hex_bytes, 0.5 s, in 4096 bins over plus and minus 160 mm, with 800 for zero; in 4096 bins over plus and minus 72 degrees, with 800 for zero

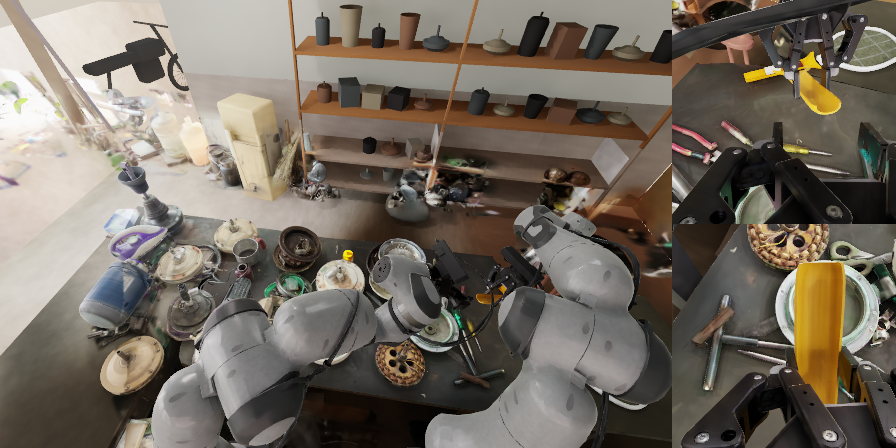R 494 868 524, -51 83 -20, -37 0 93, 36. L 376 788 504, 80 57 19, 24 0 -97, 61. Camera 1111, 0 71 71, 100 0 0

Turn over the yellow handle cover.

88F8677F678C8358AEFF67FF80484A8008008004DA
